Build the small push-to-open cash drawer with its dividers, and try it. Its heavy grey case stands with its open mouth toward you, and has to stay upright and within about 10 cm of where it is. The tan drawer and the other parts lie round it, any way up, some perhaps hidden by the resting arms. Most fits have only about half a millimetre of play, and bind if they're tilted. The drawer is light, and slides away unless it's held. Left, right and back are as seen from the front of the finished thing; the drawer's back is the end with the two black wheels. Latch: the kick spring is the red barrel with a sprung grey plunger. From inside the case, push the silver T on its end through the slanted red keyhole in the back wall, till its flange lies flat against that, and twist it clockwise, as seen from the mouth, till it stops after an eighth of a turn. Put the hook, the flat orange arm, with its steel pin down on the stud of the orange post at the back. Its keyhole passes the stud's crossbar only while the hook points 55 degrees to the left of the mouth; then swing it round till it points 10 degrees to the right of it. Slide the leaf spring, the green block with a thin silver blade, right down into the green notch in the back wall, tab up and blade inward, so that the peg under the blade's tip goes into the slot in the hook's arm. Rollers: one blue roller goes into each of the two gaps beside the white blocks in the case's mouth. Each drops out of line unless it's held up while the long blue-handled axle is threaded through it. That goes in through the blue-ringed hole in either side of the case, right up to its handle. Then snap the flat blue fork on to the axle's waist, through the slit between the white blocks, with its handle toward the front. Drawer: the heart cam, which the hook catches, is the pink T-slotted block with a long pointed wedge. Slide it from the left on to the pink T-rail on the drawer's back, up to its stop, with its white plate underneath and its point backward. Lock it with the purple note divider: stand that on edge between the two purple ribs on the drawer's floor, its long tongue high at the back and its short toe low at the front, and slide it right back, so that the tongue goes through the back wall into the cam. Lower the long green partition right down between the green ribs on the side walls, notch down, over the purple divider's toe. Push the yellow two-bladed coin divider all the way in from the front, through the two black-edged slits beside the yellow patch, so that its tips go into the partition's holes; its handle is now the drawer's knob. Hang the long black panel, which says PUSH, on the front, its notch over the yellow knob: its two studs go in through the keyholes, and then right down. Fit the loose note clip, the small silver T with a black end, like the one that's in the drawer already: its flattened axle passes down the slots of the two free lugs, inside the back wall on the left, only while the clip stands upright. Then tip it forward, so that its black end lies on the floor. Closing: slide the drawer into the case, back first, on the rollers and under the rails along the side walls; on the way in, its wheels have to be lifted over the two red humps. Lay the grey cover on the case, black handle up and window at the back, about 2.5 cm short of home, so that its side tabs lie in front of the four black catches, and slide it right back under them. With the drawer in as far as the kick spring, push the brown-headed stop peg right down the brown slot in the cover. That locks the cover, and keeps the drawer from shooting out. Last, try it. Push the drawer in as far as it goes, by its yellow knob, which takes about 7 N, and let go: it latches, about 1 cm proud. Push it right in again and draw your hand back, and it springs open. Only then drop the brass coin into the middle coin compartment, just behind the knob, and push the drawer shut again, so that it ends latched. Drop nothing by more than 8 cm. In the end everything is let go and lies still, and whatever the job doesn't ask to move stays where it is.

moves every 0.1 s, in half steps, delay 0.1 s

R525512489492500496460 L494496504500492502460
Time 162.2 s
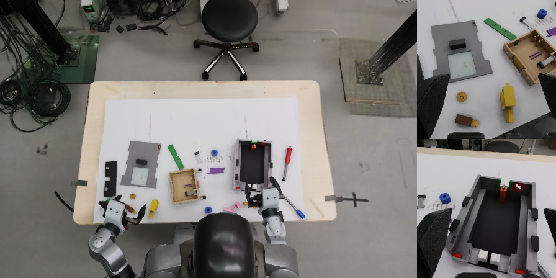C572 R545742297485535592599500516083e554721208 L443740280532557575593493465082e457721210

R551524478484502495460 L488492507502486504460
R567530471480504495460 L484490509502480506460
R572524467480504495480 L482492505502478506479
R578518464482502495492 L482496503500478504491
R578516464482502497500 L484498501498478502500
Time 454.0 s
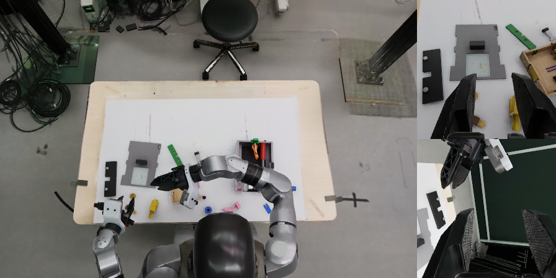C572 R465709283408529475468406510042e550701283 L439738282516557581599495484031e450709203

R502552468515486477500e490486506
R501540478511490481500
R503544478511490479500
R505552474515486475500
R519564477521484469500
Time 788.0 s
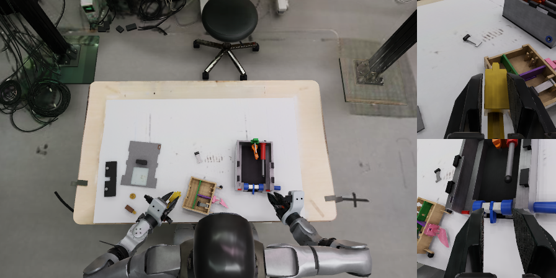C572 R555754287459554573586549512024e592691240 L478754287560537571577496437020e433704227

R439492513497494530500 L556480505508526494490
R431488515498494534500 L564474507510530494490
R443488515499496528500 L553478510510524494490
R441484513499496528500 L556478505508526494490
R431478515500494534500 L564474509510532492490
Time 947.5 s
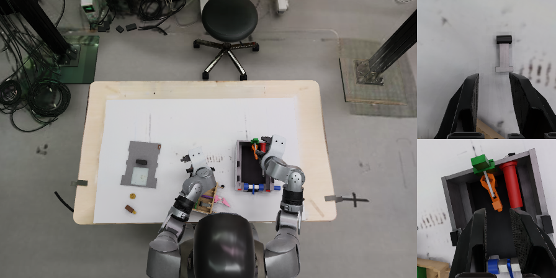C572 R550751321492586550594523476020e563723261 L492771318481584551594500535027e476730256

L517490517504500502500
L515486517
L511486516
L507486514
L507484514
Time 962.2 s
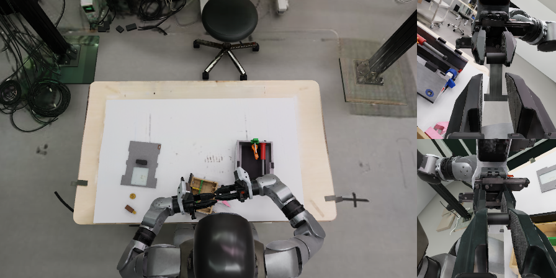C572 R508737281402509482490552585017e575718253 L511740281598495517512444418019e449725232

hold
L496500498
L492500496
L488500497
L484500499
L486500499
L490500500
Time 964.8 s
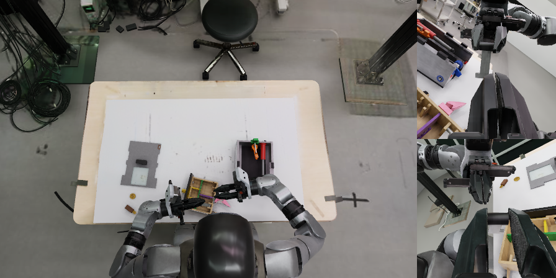C572 R507740283402517487496547588017e576718253 L500741279598499520516445418000e444720228

R493524512521506481490 L434504495505482520500
R493526512523508479490 L442506501507478522500
R491532516525510477490 L442514499507474526500
R489534517529510475490 L444524497508470532500
R491538518531510473490 L450530496510470534500
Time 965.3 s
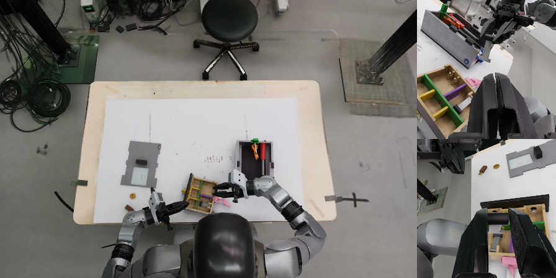C572 R506747287407536499510529595017e576718252 L485744277591516538541452422000e441713219

R489536517531510473490 L462532498510472534500
R489538517531510471490 L468536496510472534500
R489538519531510471490 L480540493508472534500
R489540519531510473490 L486542493506470536500
R493542514523508481490 L498546492506472536500
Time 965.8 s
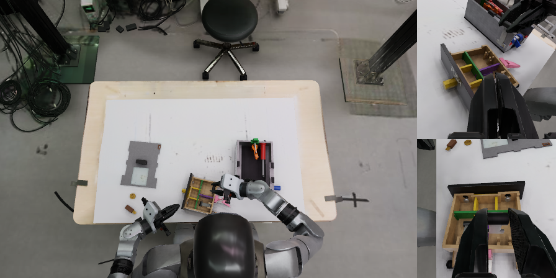C572 R504754290415551514521508597017e575719252 L479751276576532557565468431000e444711211

R496544508515504487490 L508550490506474536500
R498532504508502494490 L521552489506476532500
R498516502 L529548487503482526500
R498504500 L533540486501486520500
L529534487499490516500
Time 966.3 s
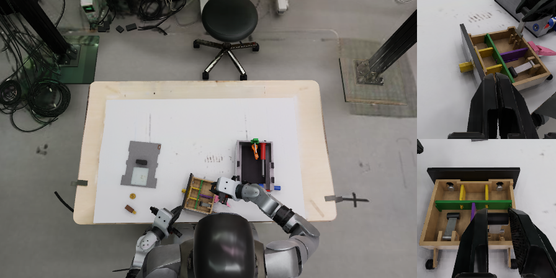C572 R504761291419556520524499597017e573721252 L481761276555543572582487445000e452713205

L524528491499494512500
L520526493496498508500
L518522497496498504500
L516518495
L516516495
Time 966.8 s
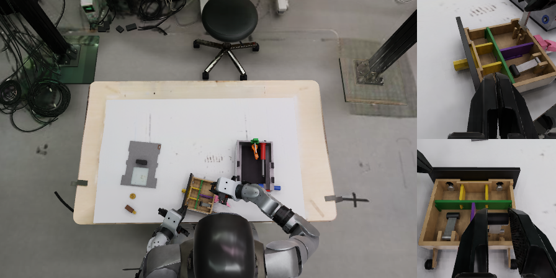C572 R504761291420556521524499597017e572721252 L485765277548545575586493449000e456716205

L514516495496500502500
L516516495
L514516493496500504500
L512512491
L510508492
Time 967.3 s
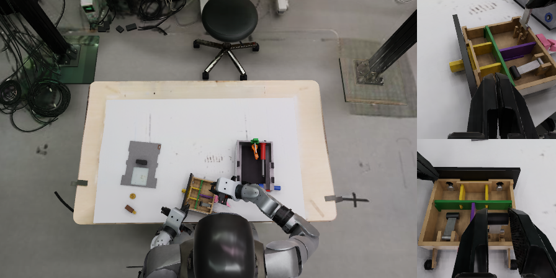C572 R504761291420556521524498597017e572721251 L487767278547546575586494450000e457718206

L508506490
L508506492
L508504492
L508504492
L508504490
L508504490
L508504490
L508504490
L508504490
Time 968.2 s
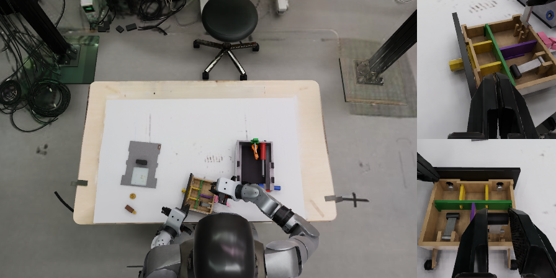C572 R504761291420556521524498597017e572721251 L487767278547547575586495450000e457718206

L506504494
L504502496
hold
hold
L504510500500498498500
L506518502
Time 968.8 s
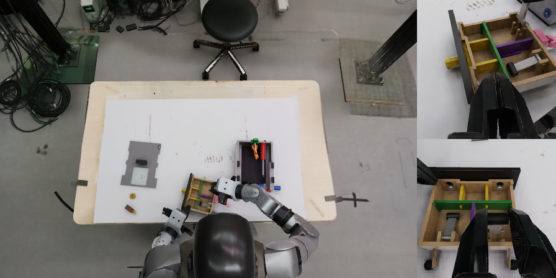C572 R504761291420556521524498597017e572721251 L487768277547547575586494450000e458718206

L504522502
L502520502
L500518496
L500516494
L500512494
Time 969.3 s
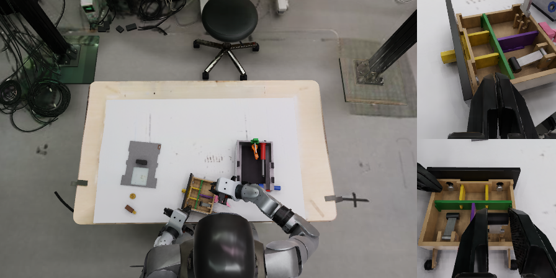C572 R504761291419556521524498597017e572721251 L488772278546547575587494451000e459720207

L500512492
L498516490
L497520486
L497520486
L497520486492500500500
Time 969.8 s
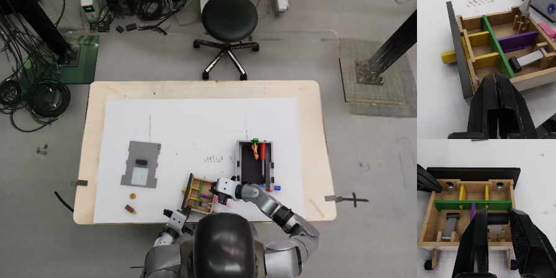C572 R504761291419556521524498597017e572721251 L488772278547543577587495450000e459721208

L497520486490500500500
L497520486490500500500
L497520486490500502500
L497520486490500502500
L497520486490500502500
L497520488490500500500
L497520488490500500500
L497520486490500502500
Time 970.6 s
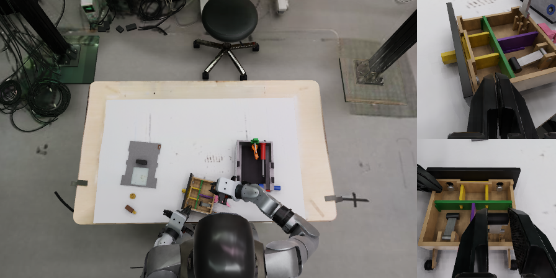C572 R504761291419556521524498597017e572721251 L488772278547543577587495450000e459721208

L497520486490500502500
L497520488490500502500
L497520488490500502500
L497520488490500500500
R502504502 L497520488490500500500
R502508502 L497520488490500502500
R504512504 L497520488490500502500
R508514504 L497520488490500502500
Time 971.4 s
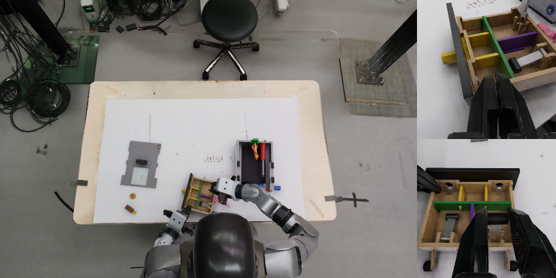C572 R504761292419555521524498597017e572721251 L488772278547542577586495450000e459721208

R506510504 L497518488490500502500
R504506502 L497518488490500502500
R504504502 L497520488490500502500
L497520486490500502500
L497520486490500502500
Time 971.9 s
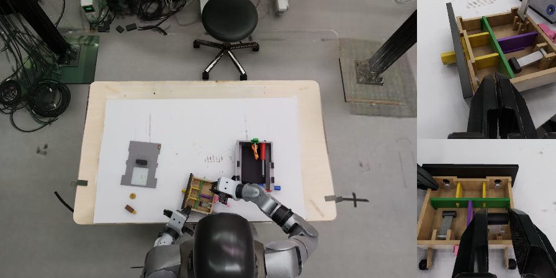C572 R504763292419555521524498597017e572722251 L488772278547543577586495450000e459721208

L497520486490500502500
L497520486490500502500
L497520486490500502500
L495518488492500502500
L495516488492500502500
L498516490492500500500
L498516490492500500500
L498516490492500502500
L498516490492500502500
L498516490492500502500
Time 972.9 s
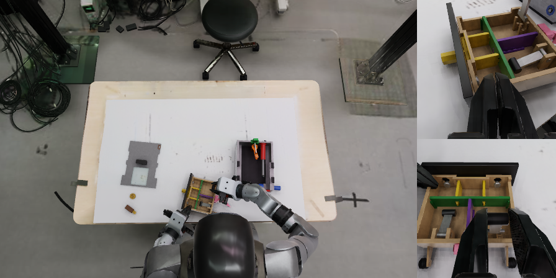C572 R505763292420556521524498597017e572722251 L488772278547542577586495450000e459721208

L496516490492500502500
L496516490492500502500
L498516490492500502500
L498516490492500502500
R500500498502498498490 L498516490492500502500
L496516490492500502500
L496516490492500502500
R496498496 L498516490492500502500
R496498496 L498516490492500502500
L498516490492500502500
L498516490492500502500
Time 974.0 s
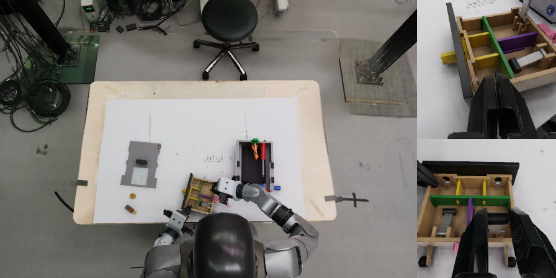C572 R505763292420556521523497597017e572721252 L488772278547542577586495450000e459721208

L496516490492500502500
L496516490492500502500
L498516490492500502500
L498516490492500502500
L498514490492500502500
L496516490492500502500
L495516488492500502500
L495518488492500502500
L498516490492500502500
R500502502 L498516490492500502500
R500504502 L498516490492500502500
R500504502 L496516490492500502500
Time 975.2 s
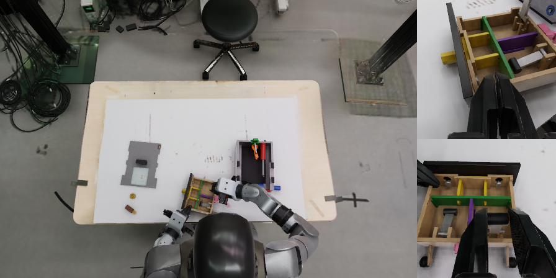C572 R505763292420556521523497597017e572721252 L488772278547542577586495450000e460721208

L496516490492500502500
L498516490492500502500
R500502502 L498516490492500502500
L498516490492500502500
R502502500 L496516490492500502500
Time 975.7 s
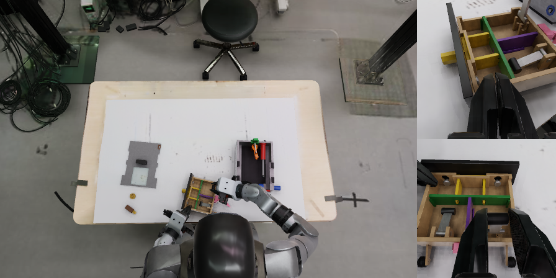C572 R505763292420556521523497597017e572722252 L488772278547542577586495450000e460721208

R500502498 L496516490492500502500
L498516490492500502500
L498516490492500502500
R498504498 L498516490492500502500
L496516490492500502500
R500504500 L496516490492500502500
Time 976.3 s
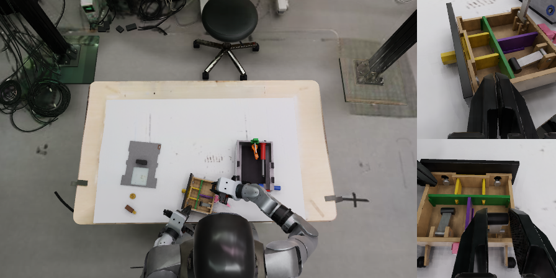C572 R504764292420556521523497597017e572722252 L488772278547542577586495450000e460721208

R502502500 L496516490492500502500
R504504500 L498516490492500502500
R502504498 L498516490492500502500
R502504500 L498516490492500502500
R502504498 L496516490492500502500
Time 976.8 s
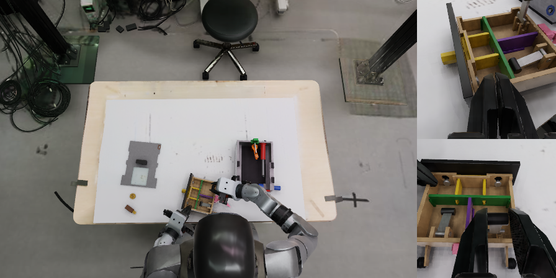C572 R504764292420556521523497597017e572722252 L488772278547542577586495450000e460721208

R502504498 L496516490492500502500
L498516490492500502500
L498516490492500502500
L498514490492500502500
L496516490492500502500
L495516488492500502500
L495518488492500502500
L498516490492500502500
L498516490492500502500
L498516490492500502500
L496516490492500502500
L496516490492500502500
R500504500 L496516490492500502500
R500506500 L498516490492500502500
R500510500 L498516490492500502500
R500510500 L498516490492500502500
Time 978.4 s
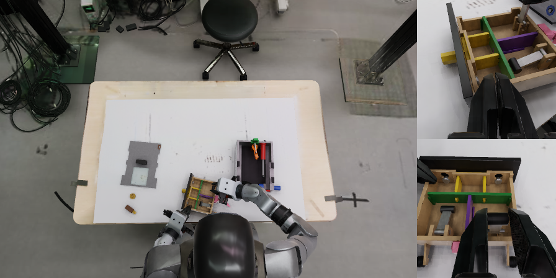C572 R505765292420556521523497597017e571722252 L488772278547542577586495450000e460721208

R500508500 L496516490492500502500
R500504500 L496516490492500502500
L496516490492500502500
L498514490492500502500
L498516490492500502500
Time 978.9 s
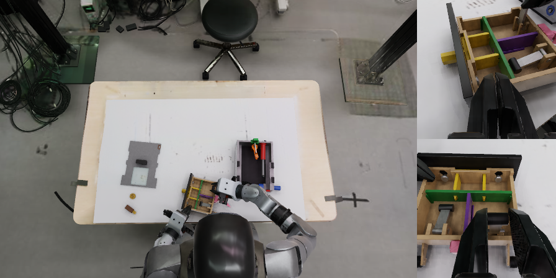C572 R505766292420556521523497597017e571722252 L488772278547542577586495450000e460721208

L498516490492500502500
L495518488492500502500
L496516490492500502500
L496516490492500502500
L498516490492500502500
L498516490492500502500
L498516490492500502500
L496516490492500502500
R500500500500500500509 L496516490492500502500
R500500502 L496516490492500502500
L496516490492500502500
L498516490492500502500
L498516490492500502500
L496516490492500502500
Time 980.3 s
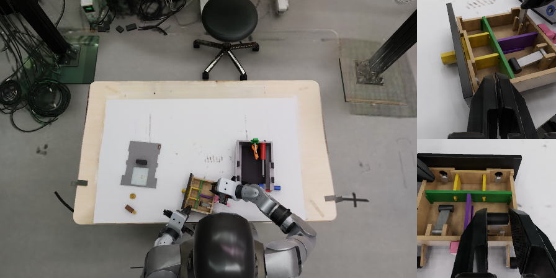C572 R505766292420556521523497597018e571722252 L488772278547542577586495450000e460721208

L496516490492500502500
L496516490492500502500
L498514490492500502500
L498516490492500502500
L495516488492500502500
L495518488490500502500
L496516490492500502500
L496516490492500502500
L495516488492500502500
L498516490492500502500
R500500500 L498516490492500502500
R500500498500502498500 L496516490492500502500
R498500498 L496516490492500502500
R496500498 L496516490492500502500
R496500498 L496516490492500502500
R494500498 L498516490492500502500
R494500498 L498516490492500502500
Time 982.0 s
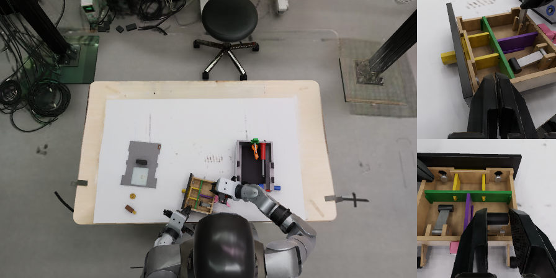C572 R504766292420557521524497597018e571722252 L488772278547542577586495450000e460721208

R492500498 L496516490492500502500
R492500498 L496516490492500502500
R492502498 L496514490492500502500
R492502498 L496516490492500502500
R492500498 L498516490492500502500
